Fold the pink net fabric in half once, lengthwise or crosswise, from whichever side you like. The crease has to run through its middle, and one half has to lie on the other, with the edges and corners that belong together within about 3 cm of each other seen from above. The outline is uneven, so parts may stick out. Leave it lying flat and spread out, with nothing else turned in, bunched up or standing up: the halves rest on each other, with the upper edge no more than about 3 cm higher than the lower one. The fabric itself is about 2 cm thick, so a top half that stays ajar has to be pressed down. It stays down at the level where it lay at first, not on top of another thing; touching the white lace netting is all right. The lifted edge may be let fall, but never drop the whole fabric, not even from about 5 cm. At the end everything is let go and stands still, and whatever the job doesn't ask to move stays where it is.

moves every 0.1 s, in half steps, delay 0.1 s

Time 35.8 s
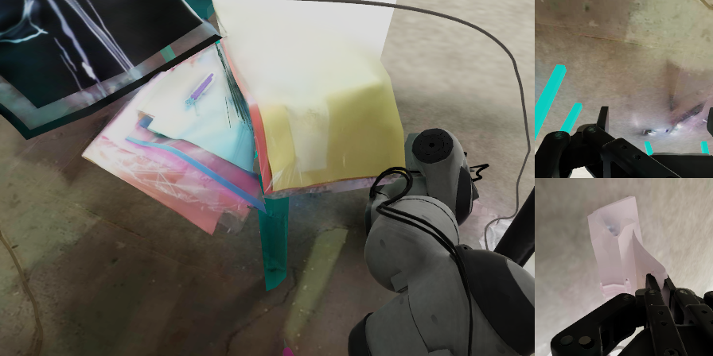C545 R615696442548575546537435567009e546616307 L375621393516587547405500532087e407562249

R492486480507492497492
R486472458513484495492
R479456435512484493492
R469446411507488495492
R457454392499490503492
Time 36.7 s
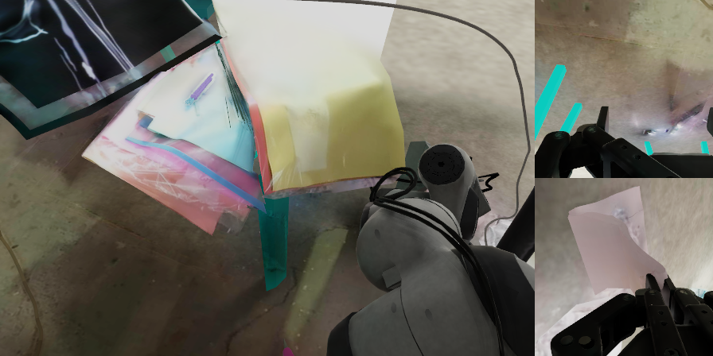C545 R611687428546572552530432567009e539601298 L375621393516587547405500532087e407562249

R461530391478488509492
R457548390472488511492
R460542415478490509492
R459550417475488508492
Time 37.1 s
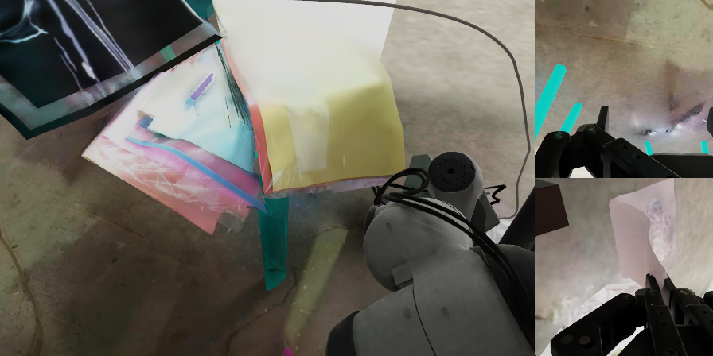C545 R609692416542578546530440574009e538594294 L375621393516587547405500532087e407562249

R459556413471486507492
R463546427475486508492
R464550424473484508492
R461556418471482507492
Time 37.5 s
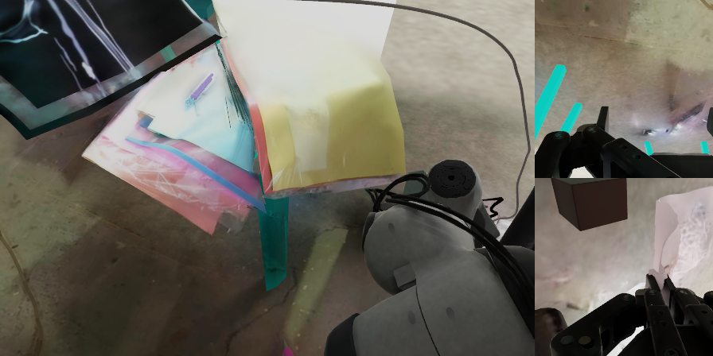C545 R607698408539583539528449581009e538592292 L375621393516587547405500532087e407562249

R467544431475484508492
R465546432473484508492
R465544434471482509492
R466544436472482511492
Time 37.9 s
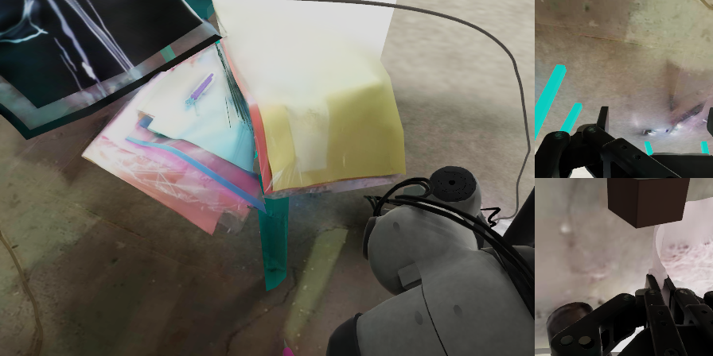C545 R604705401535589530525460588009e538591291 L375621393516587547405500532087e407562249

R472530451480486508492
R474526456483488507492
R476526460485488506492
R473528459486488508492
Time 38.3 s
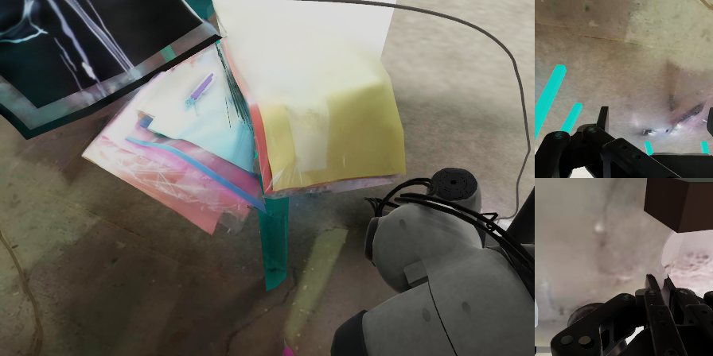C545 R603709397533591524523468592009e539590292 L375621393516587547405500532087e407562249

R476528462488490507492
R477524464490490506492
R478522466490490506492
R477520464490490506492
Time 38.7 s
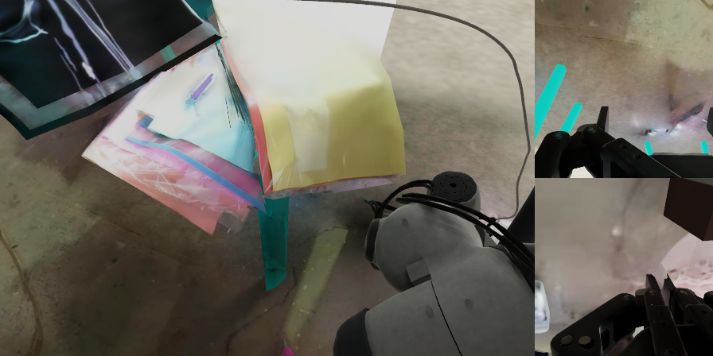C545 R602713395531593521522471593009e540591292 L375621393516587547405500532087e407562249

R477520464489490504492
R479516468491492506492
R478512472493492505492
R480508476495492504492
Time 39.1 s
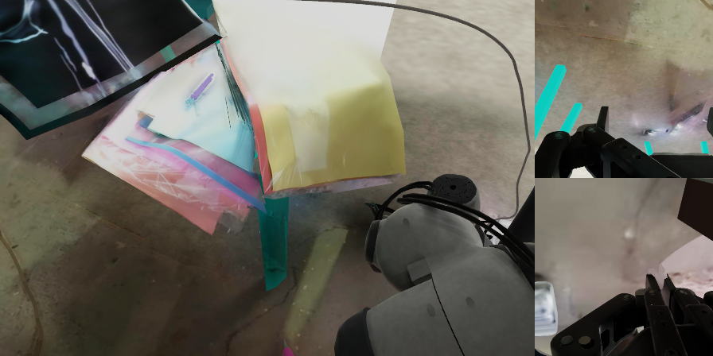C545 R601714393530593519521474594009e540591292 L375621393516587547405500532087e407562249

R482506477495494504492
R482506477495494504492
R482506477495494504492
R484504481495494504492
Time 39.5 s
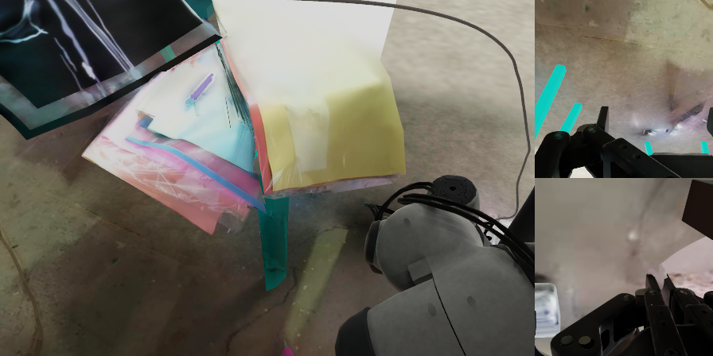C545 R601715392529594519520475595009e541590292 L375621393516587547405500532087e407562249

R489500487
R495496493
R499498496
hold
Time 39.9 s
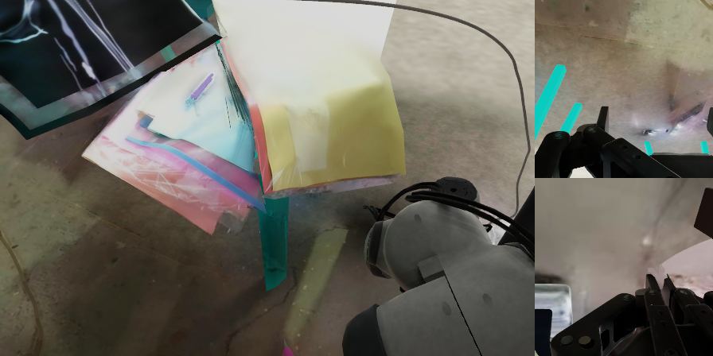C545 R599715390527595518519477595009e542588291 L375621393516587547405500532087e407562249

hold
R501504504
R501502504
R503502503
R504502505
R504502505
R504502505
R504502505
R504504505501500497536
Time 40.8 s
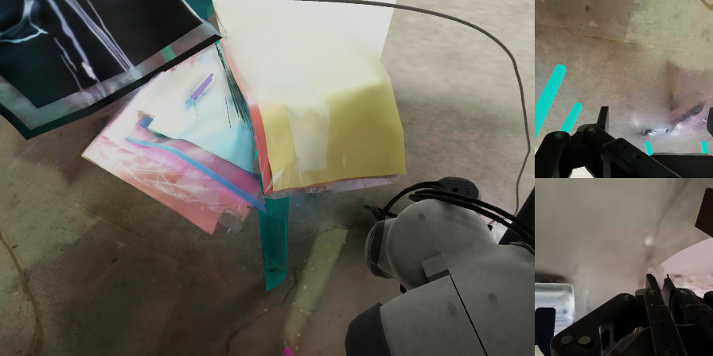C545 R599715390527595518519477595009e542588291 L375621393516587547405500532087e407562249

R504506505501500497536
R504506505501500497534
R502504506501500497524
R500502506501500497515
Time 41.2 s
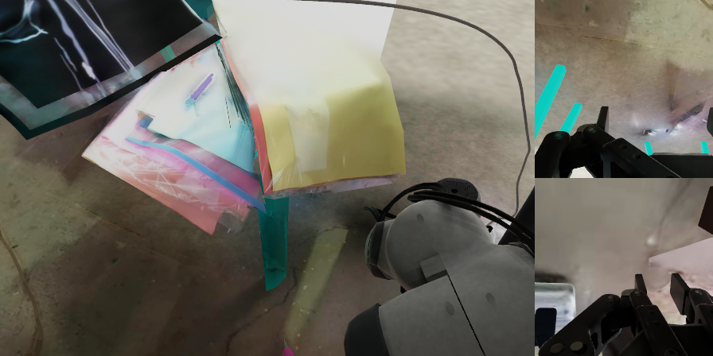C545 R599716389527595517519477596039e542588291 L375621393516587547405500532087e407562249

R501500508502500499505
R500498506
R500498506
hold
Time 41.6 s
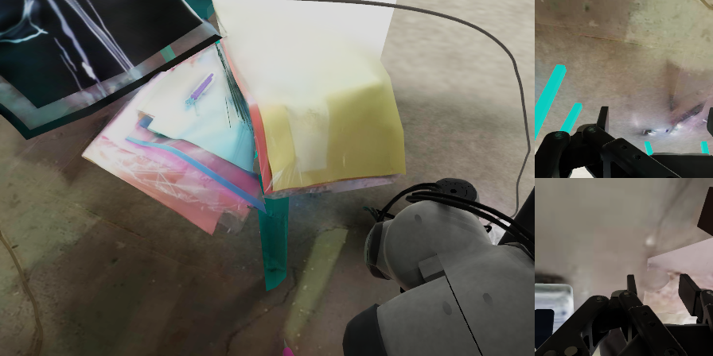C545 R599716390527595518518477596044e542588292 L375621393516587547405500532087e407562249

hold
hold
hold
hold
R502500499502502499460
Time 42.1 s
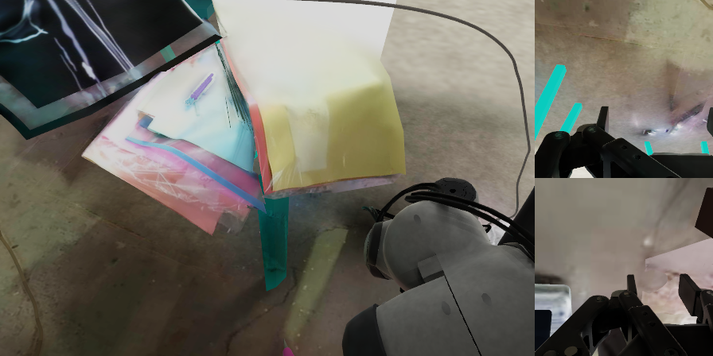C545 R599716390528594518518477596044e542589292 L375621393516587547405500532087e407562249

R500500500502502499460
R499500498500502500460
R499500498500502500470
R499500498500502500480
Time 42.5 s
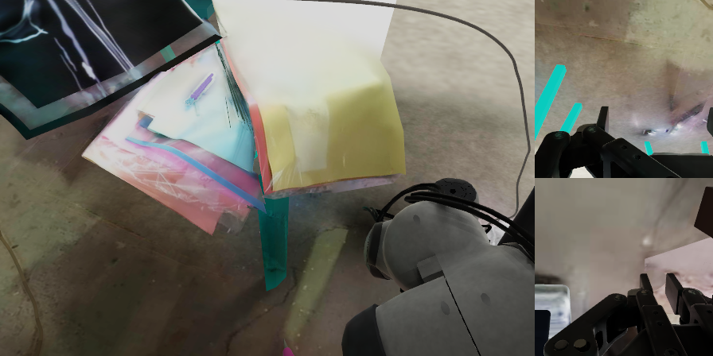C545 R599716391528594518518476595010e541589292 L375621393516587547405500532087e407562249

R499500498500500500490
R499500498500500500492
R499500498500500500492
R499500498500500500492
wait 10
R503478501504504499492
R502456506509506496492
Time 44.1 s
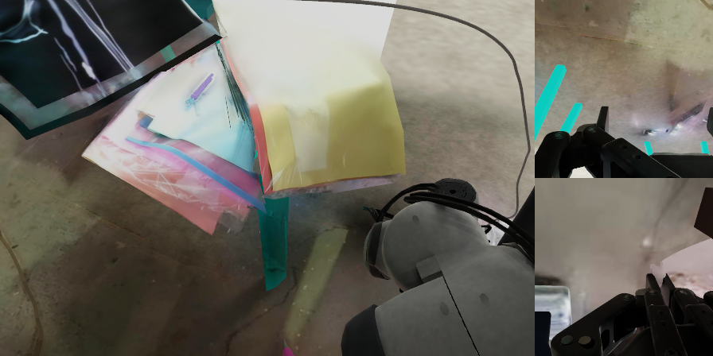C545 R599715391528594518519476595008e541589291 L375621393516587547405500532087e407562249

R503440514516510496492
R500432517520514496492
R502434521525518499492
R506436526529520502492
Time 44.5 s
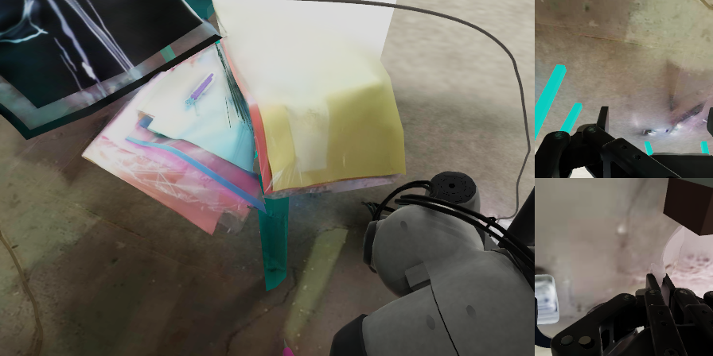C545 R601706395533591526523466591008e538588289 L375621393516587547405500532087e407562249

R503456514520514503492
R501476504510508505492
R498490494504504505492
R497494493
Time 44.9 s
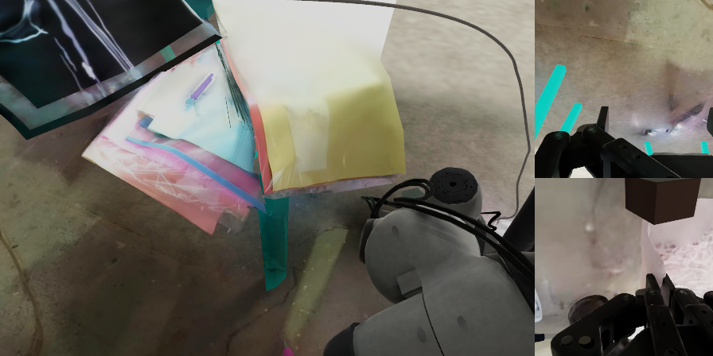C545 R602701397535588531528458587008e536587287 L375621393516587547405500532087e407562249

R497496493
R495496493
R495496493
R494498496
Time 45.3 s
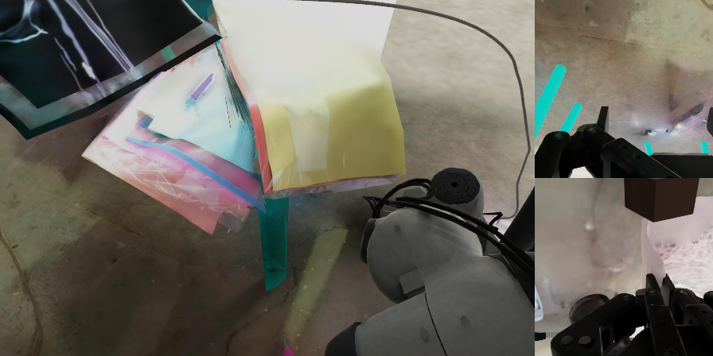C545 R602701397534588531529458586008e537586287 L375621393516587547405500532087e407562249

R495500498
R496502500
R496504501
R498504501
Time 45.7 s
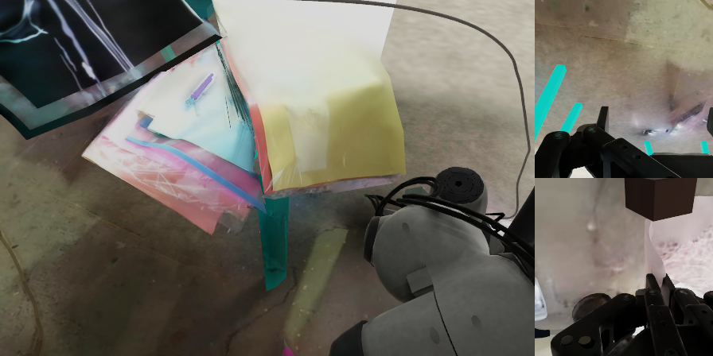C545 R601700396533589532530458586008e537585286 L375621393516587547405500532087e407562249

R501504502
R503502501
R503502503
R505500502
R503500503
R503500503
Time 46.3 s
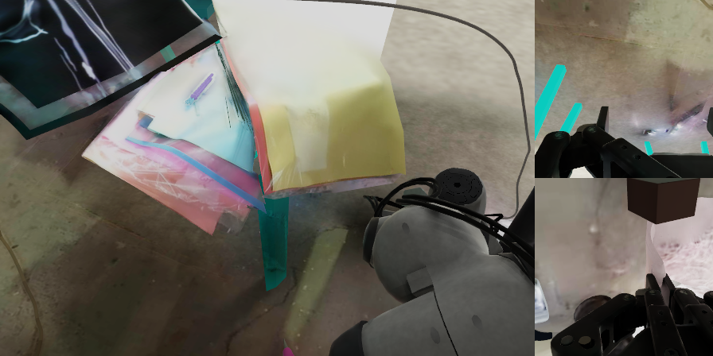C545 R601701396533589532530458586008e537585286 L375621393516587547405500532087e407562249

hold
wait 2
Re522488502
Re548472502
Re572458502
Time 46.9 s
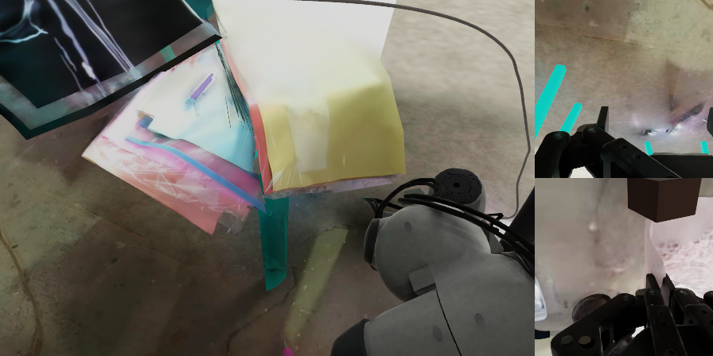C545 R601701397535588531527458587008e540584287 L375621393516587547405500532087e407562249

R499496498e587450498
R498492494e577454493
R494492491
R490496491
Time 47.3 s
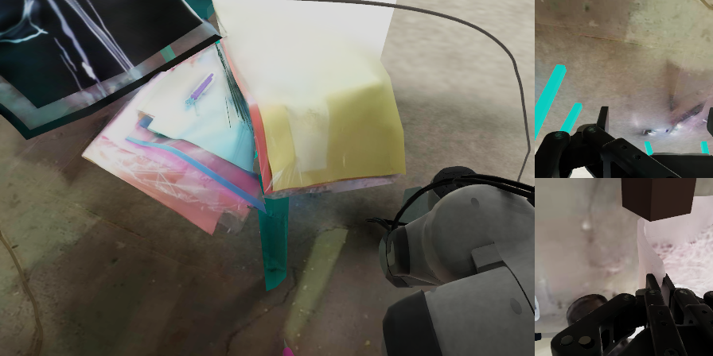C545 R603700397533589532529458586008e549579287 L375621393516587547405500532087e407562249

R488506492
R491512495
R502512499
R507508502
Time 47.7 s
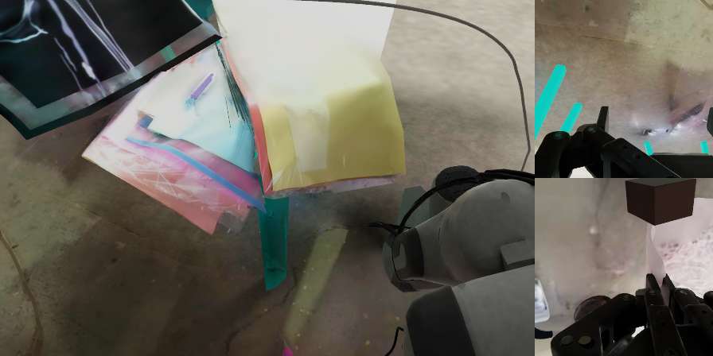C545 R600700396532589532530459586008e552577286 L375621393516587547405500532087e407562249

R510504505
R511502506
R509502507
R507502506
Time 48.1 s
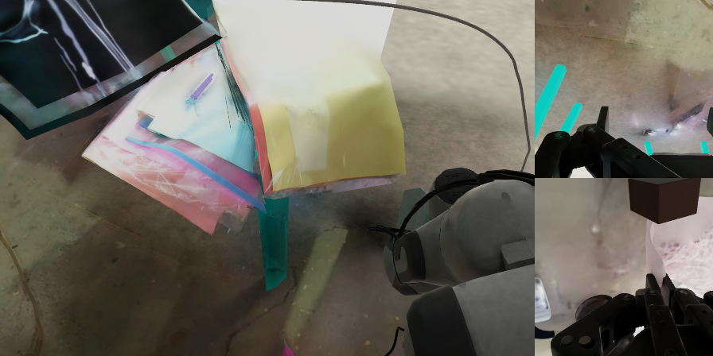C545 R601700396533589532530459586008e552577286 L375621393516587547405500532087e407562249

R503502507
R500500506
R500500506
R500498506
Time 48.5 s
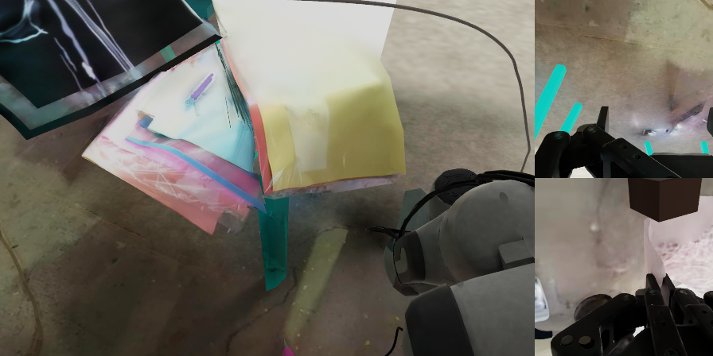C545 R601701396533589532529458586008e552578286 L375621393516587547405500532087e407562249

hold
hold
hold
hold
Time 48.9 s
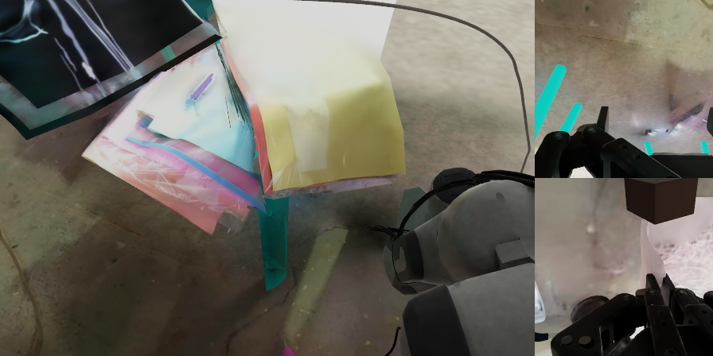C545 R601701397533589532529458586008e551578287 L375621393516587547405500532087e407562249

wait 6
R506476510504502499492
R509454522508504499492
R511434534513504499492
R509424539513504501492
R508424546515502500492
